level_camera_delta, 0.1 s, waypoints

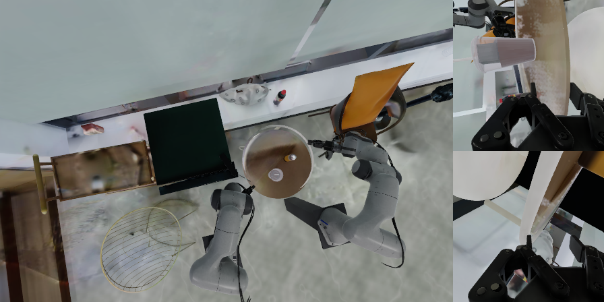R 653 1518 219, -92 32 23, -39 -84 -37, 59. L 206 1531 -129, 73 23 64, -22 97 -10, 52. Camera 2034, 0 100 10, 100 0 0

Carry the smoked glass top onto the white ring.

R524510485499502491499 L492518475495502502499
